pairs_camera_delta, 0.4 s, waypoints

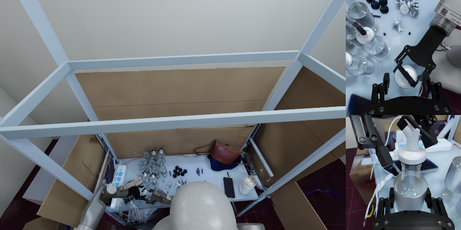R -184 578 1061, -93 3 36, 25 -69 68, 52. L -203 516 998, 62 34 71, 39 65 -65, 59. Camera 1229, -2 -71 -71

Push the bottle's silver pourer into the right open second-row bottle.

R: position x=+0 y=+0 z=+0 grip=-41 | L: position x=+4 y=+3 z=+5 rotation rx=-0.1 ry=+0.0 rz=+0.0 grip=-56
